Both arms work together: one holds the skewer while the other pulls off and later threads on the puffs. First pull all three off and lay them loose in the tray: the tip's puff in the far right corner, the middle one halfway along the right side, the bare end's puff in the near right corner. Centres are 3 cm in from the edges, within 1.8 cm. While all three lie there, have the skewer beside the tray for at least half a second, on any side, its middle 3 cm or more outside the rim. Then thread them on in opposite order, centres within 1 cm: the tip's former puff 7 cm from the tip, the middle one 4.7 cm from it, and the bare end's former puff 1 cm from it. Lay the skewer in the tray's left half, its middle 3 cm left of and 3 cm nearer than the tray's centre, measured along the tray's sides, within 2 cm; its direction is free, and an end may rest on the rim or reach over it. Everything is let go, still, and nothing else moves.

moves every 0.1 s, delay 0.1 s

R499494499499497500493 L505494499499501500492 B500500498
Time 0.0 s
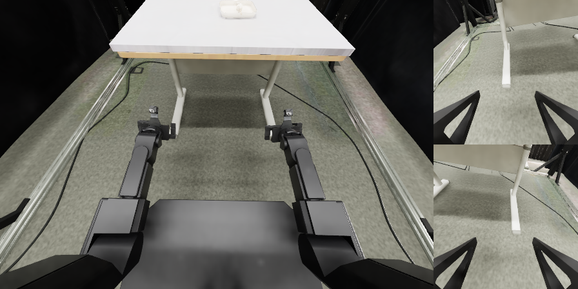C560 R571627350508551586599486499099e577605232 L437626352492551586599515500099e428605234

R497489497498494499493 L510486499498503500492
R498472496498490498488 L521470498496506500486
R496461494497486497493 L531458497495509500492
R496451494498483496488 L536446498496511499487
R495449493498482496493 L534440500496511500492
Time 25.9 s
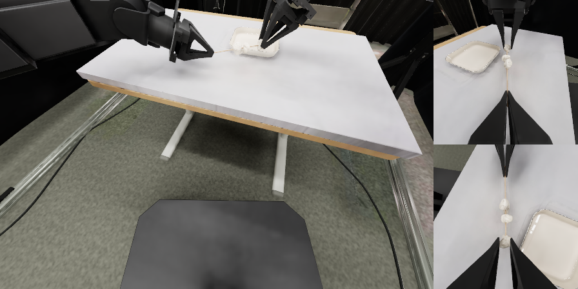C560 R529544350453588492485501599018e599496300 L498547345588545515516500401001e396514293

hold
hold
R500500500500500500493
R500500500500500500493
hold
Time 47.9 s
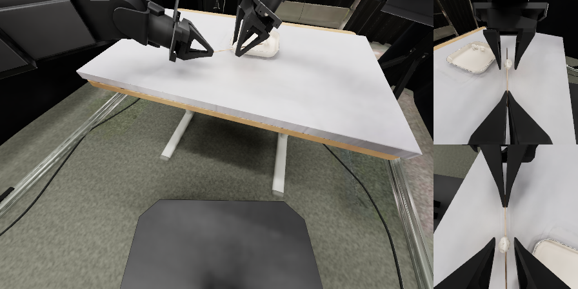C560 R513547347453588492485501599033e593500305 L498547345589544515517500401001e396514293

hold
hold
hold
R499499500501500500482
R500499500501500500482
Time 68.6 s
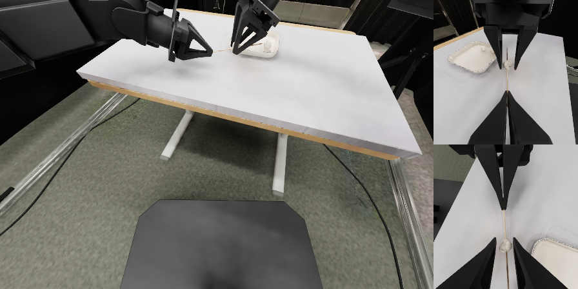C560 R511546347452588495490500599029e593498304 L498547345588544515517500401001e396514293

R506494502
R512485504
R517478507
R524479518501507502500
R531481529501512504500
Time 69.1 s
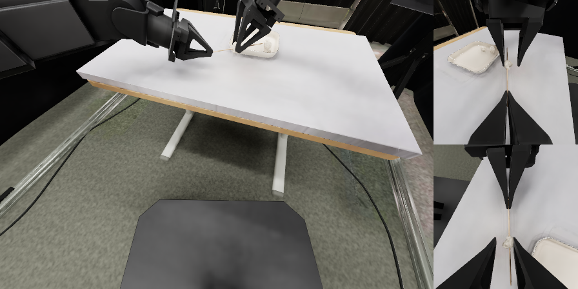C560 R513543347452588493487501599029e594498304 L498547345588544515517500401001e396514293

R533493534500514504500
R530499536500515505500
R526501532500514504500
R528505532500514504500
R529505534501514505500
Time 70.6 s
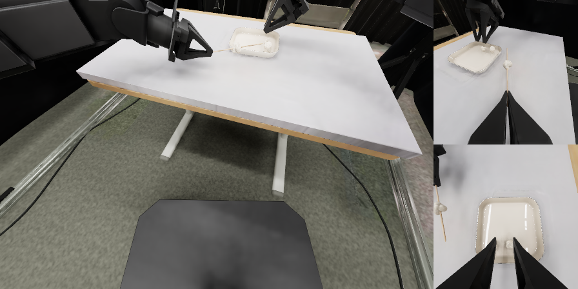C560 R537545375443580516528501596029e599503303 L498547345588544515517500401001e395514293

R511500510501504501500
R511500509500504501500
R507499506500503501500
R505498505500503502500
R504497503
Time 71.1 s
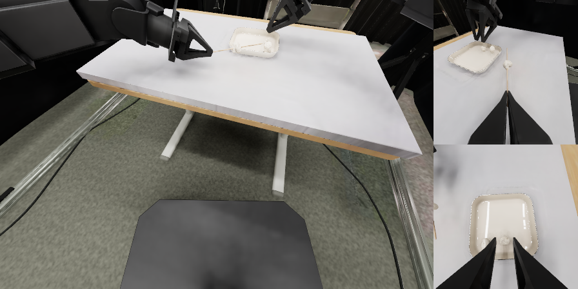C560 R539545378443580519531500595029e599504303 L498547345588544515517500401001e395514293

R504498503
R504498503
R504498503
R504498502
R502498501
hold
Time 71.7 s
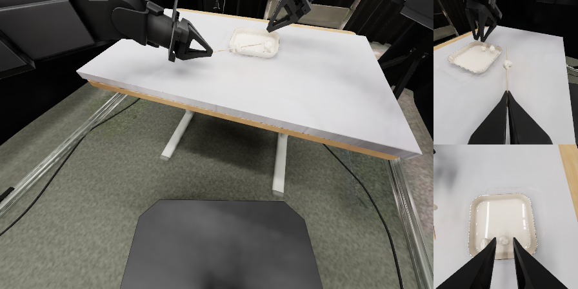C560 R540545378443580519532500595029e599504303 L498547345588544515517500401001e395514293

hold
R501503500
R501506499
R502513498
R503516497
R502517496
R500513496
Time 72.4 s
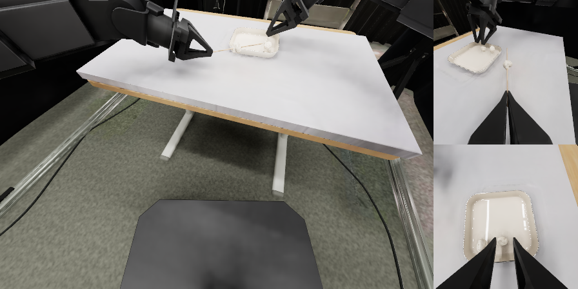C560 R540549379442579520534501594029e600506303 L498547345588544515517500401001e395514293

R498510496
R499509497
R499510496
R499509497
R500507497
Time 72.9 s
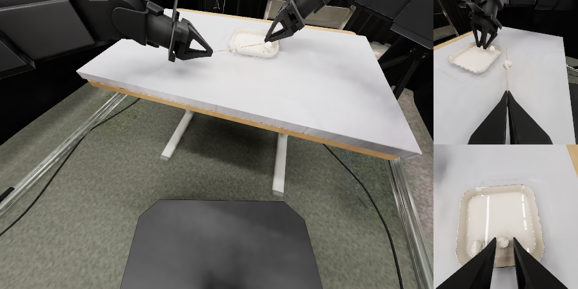C560 R540553379442579520534501594029e600508303 L498547345588544515517500401001e395514293

R500506498
R500505498
R500504498
R500503498
R500502498
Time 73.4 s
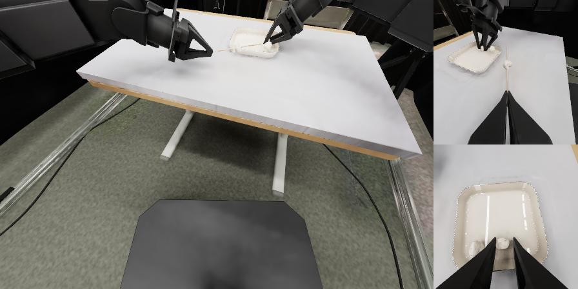C560 R540555379442579520534502594029e600509303 L498547345588544515517500401001e395514293

R500502498
R500502498
R499501498
R499501498
hold
hold
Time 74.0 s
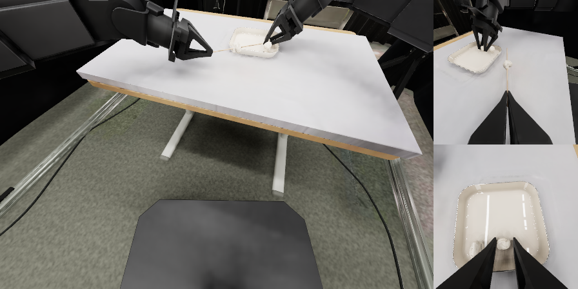C560 R540555378442579520533501594029e600509303 L498547345588544515517500401001e395514293

hold
hold
R500501500500500499491
R501500500500500499491
R500500500500499500495
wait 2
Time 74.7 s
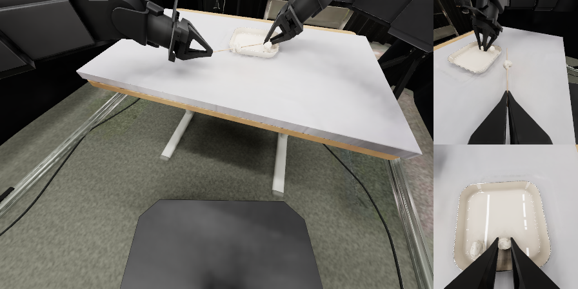C560 R540555378442579519532501595020e600509303 L498547345588544515517500401001e395514293

hold
R500500501500500500494
R500499501500501500494
hold
hold
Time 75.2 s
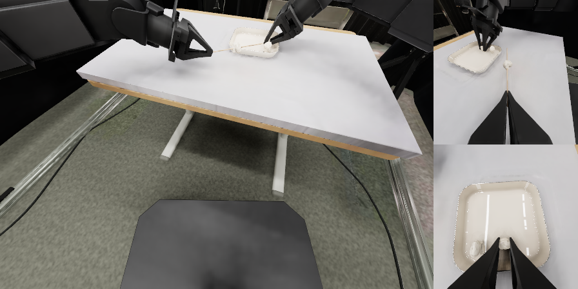C560 R540555378442579520533501594016e600509303 L498547345588544515517500401001e395514293

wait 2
R500495500
R500490500
R502480499
R504471499
R509467495502497500500
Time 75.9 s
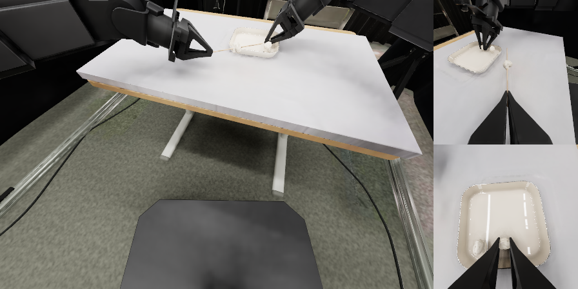C560 R540553377443580518533502594016e600508302 L498547345588544515517500401001e395514293

R514473490501496499500
R512487482500492497500
R505494474501486496500
R496500469500483495500
R495503468499482494500
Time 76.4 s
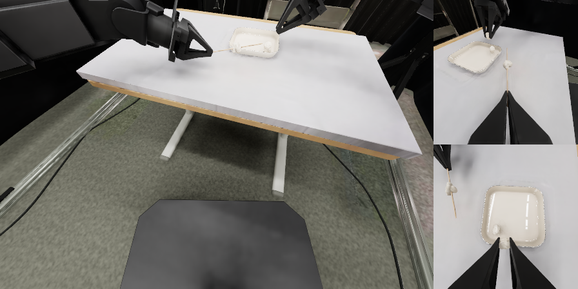C560 R544544369444582510517500598016e603503300 L498547345588544515517500401001e395514293

R496503468499482494500
R497503471500483495500e502496498
R497501481500490497500
R494500485500493498500
R493500484500493497500
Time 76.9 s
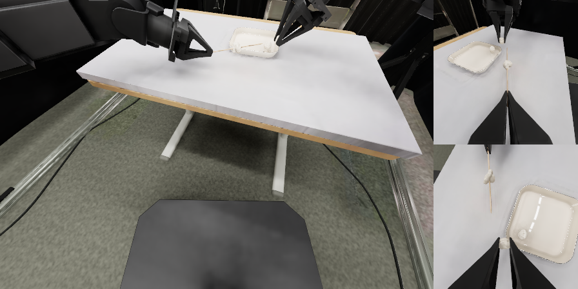C560 R541546357449586496492500600016e603502300 L498547345588544515517500401001e395514293

R492499486500493498500
R491498491500496499500
R490498495
R490497495
R489497495e494491501
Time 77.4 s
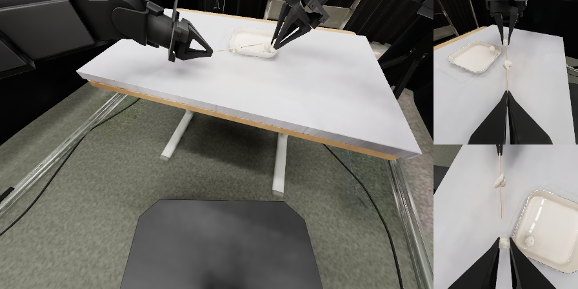C560 R538546353451587493487500599016e603501300 L498547345588544515517500401001e395514293

R489497495e493490501
R490499496500498498500
R490500496
R491501496
R494500496
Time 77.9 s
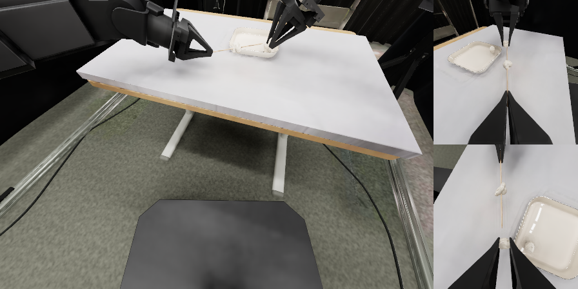C560 R535546353452587493486501599016e601499300 L498547345588544515517500401001e395514293

R496499497
R496499498
R497499498
R497499498
R497499498
R498500499
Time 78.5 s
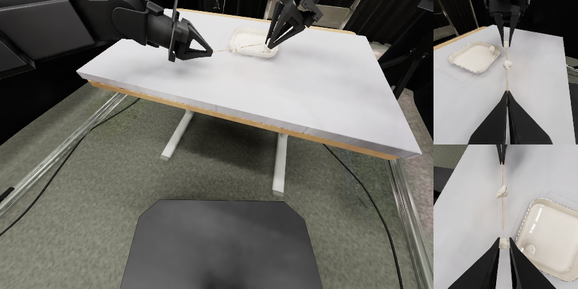C560 R534546352452587492486501599016e601499300 L498547345588544515517500401001e395514293

hold
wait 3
R499499499
R498499499
R494499498
R491499498
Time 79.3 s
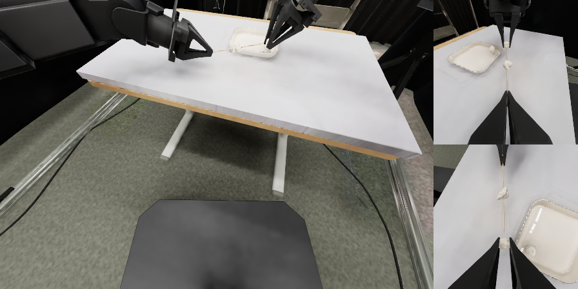C560 R533546352452588492486501599016e600498300 L498547345588544515517500401001e395514293

R488499496
R487499496
R484499496
R481500497
R484499496
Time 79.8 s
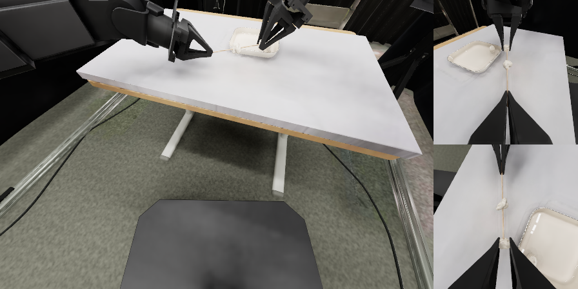C560 R528546351452588492487502599016e599498301 L498547345588545515517500401001e395514293

R484500495
R485500496
R486501496
R487501496
R489501497
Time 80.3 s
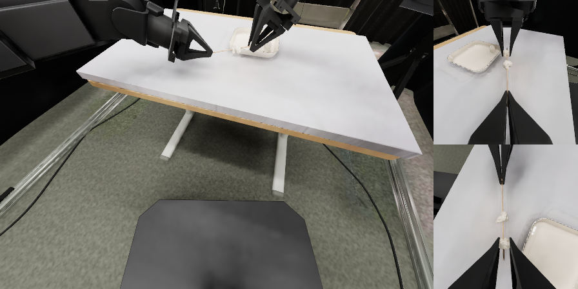C560 R522547350453588492486502599016e596498303 L498547345588545515517500401001e395514293

R490500497
R489500497
R489500497
R492500498
R495500498
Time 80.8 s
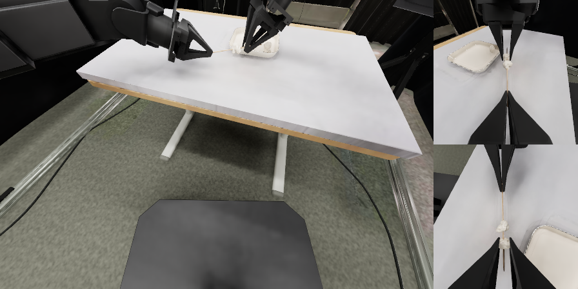C560 R519547349453588492486502599016e594498304 L498547345588545515517500401001e395514293

R497499499
R498499499
R498499500
R498499499
R498498500
R499498500
hold
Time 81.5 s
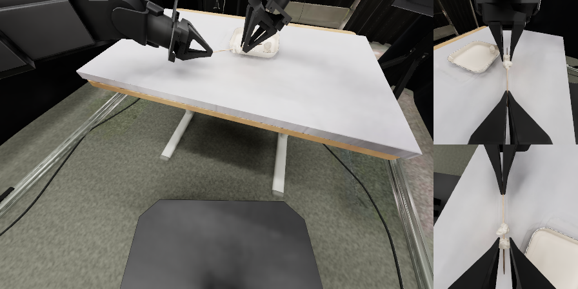C560 R518546349453588492485501599016e594498304 L498547345588544515517500401001e395514293

hold
hold
hold
R500500500501500500518
R500500500500500500518
R500500499500499500511
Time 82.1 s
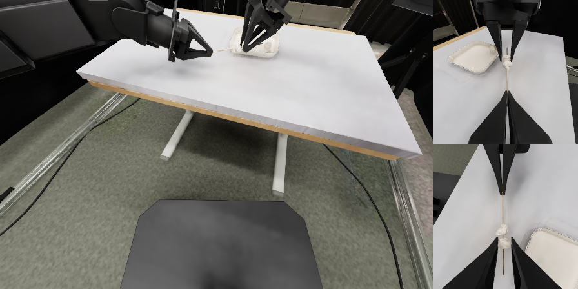C560 R518546349453588493485500599027e594498304 L498547345588544515517500401001e395514293

hold
hold
hold
R503497501
R506494502
R511487503
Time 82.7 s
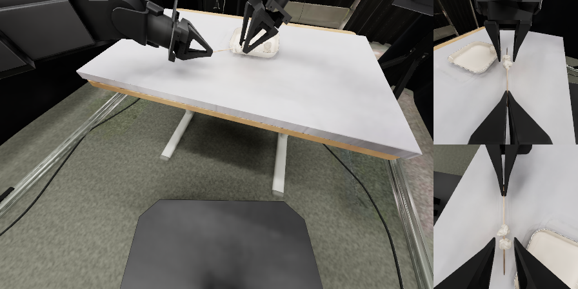C560 R517546349453588492484500599032e594498304 L498547345588544515517500401001e395514293

R517481506500502500500
R523481516501507502500
R529490523500510503500
R533502529499514505496
R530507530500515506500
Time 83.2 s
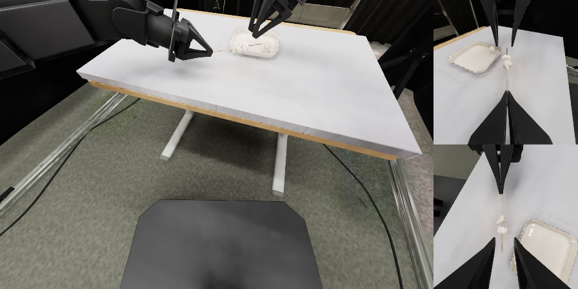C560 R523538353449586494488499599032e596495302 L498547345588544515517500401001e395514293

R526513525499512504500
R521510520499510504500
R517505519500508504500
R518505516500507504500
R517506515500508503500
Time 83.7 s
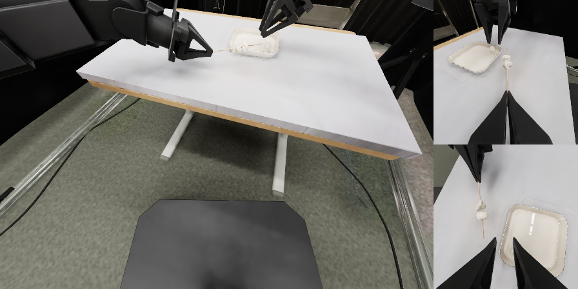C560 R531542362443582502503500600029e599499301 L498547345588544515517500401001e395514293

R516506512500507501500
R513503509500505501500
R512503509500504502500
R513504510500505502500
R514506510500505501500
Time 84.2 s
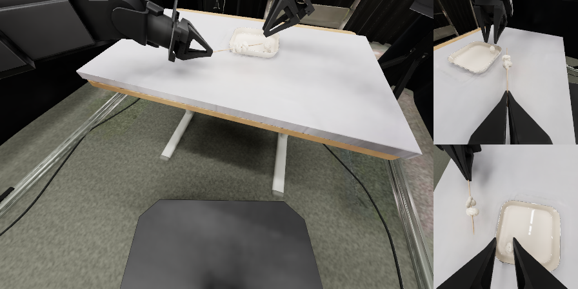C560 R534543365440580505509500600029e600501301 L498547345588544515517500401001e395514293

R513505509500505501500
R511503507500504501500
R510502505
R510502504
R509502504
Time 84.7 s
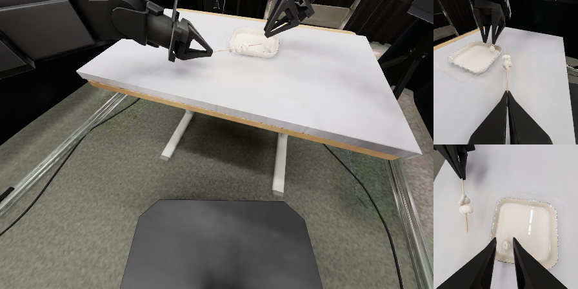C560 R535544367439579507512500599029e601502301 L498547345588544515517500401001e395514293

R509502503
R509502503
R507502502
R503501502
hold
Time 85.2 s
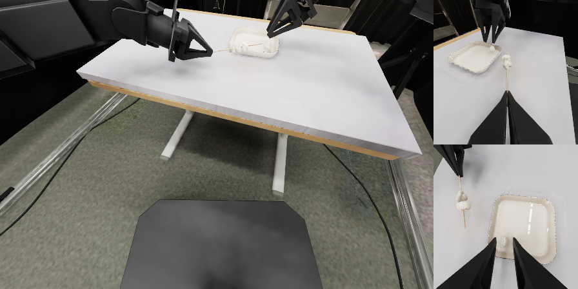C560 R537545368440579508514500599029e601503301 L498547345588544515517500401001e395514293

hold
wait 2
R500503498
R500507497
R500513496
R500515495
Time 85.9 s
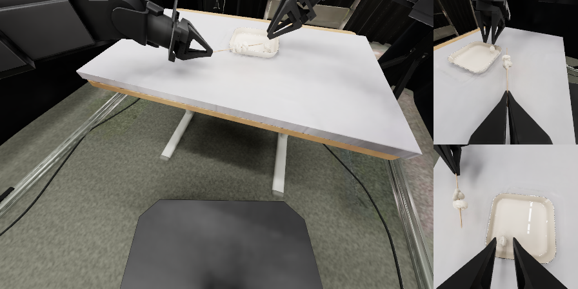C560 R538546368440579509515500599029e602504301 L498547345588544515517500401001e395514293

R498514494
R498510495
R498507496
R499507497
R499507497
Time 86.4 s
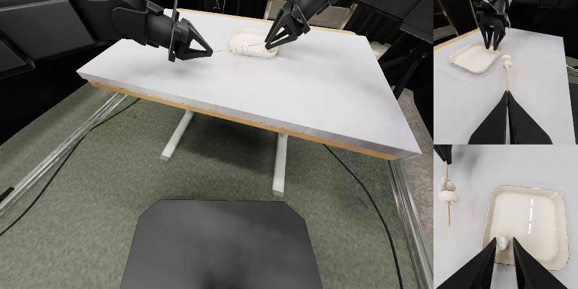C560 R538552368440579509515500599029e603507301 L498547345588544515517500401001e395514293

R499506497
R499505497
R499505498
R499503498
R499501498
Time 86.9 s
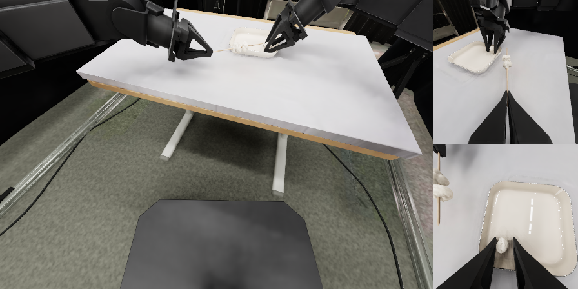C560 R538555368440579509515500599029e603509301 L498547345588544515517500401001e395514293

R499500498
R499501498
R499500498
R499500498
R499500498
R499500498
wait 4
R500500500500500500486
R500500500500500500486
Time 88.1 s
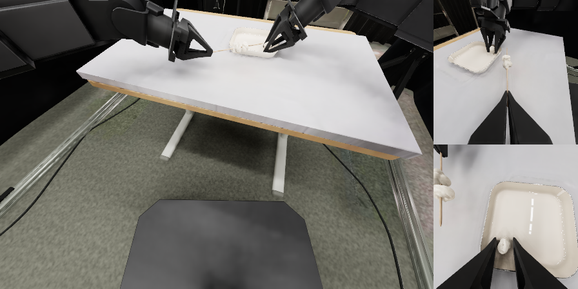C560 R538555367439579508514500599025e603509301 L498547345588544515517500401001e395514293

R500500500500500500493
hold
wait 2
R500500500500500500495
R500500500500500500495
hold
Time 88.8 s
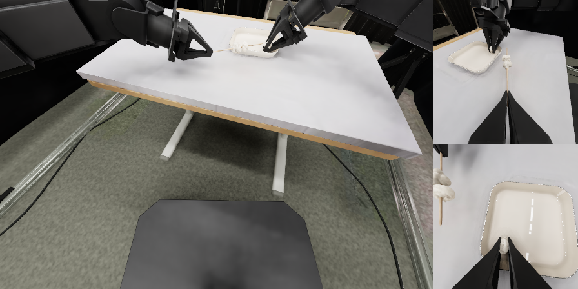C560 R538555367439579508514500599011e603509301 L498547345588544515517500401001e395514293

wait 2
R500495500
R500490500
R500479499500499500500
R501473498
R503472493502495497500
R505480485502490494500
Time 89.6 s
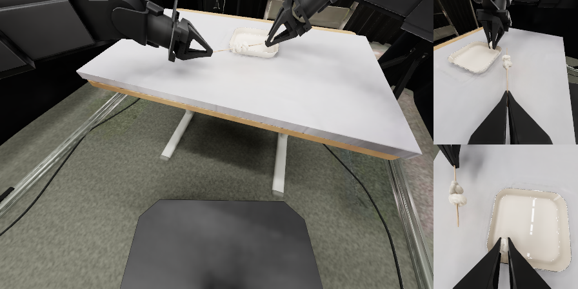C560 R537549366439579506512501599010e603506301 L498547345588544515517500401001e395514293

R507494477501486492500
R507499475500486492500
R504499483500491495500
R499497486501493495500
R496497485501492495500
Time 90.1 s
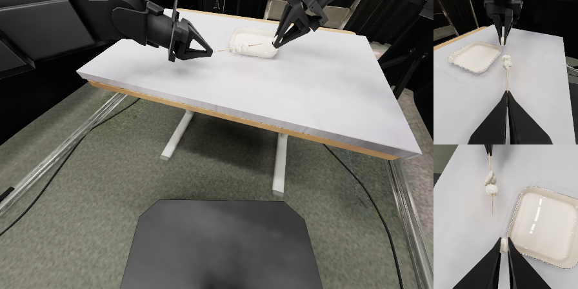C560 R540547356448585495492501600010e603501299 L498547345588544515517500401001e395514293

R495496488501493497500
R492496494500497499500
R490496497
R489495497
R489495497
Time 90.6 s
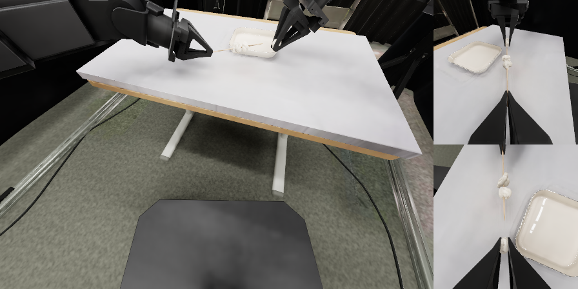C560 R538547352451587492486501599010e603500299 L498547345588544515517500401001e395514293

R488495497
R487496497
R486495498
R488495498
R491495499
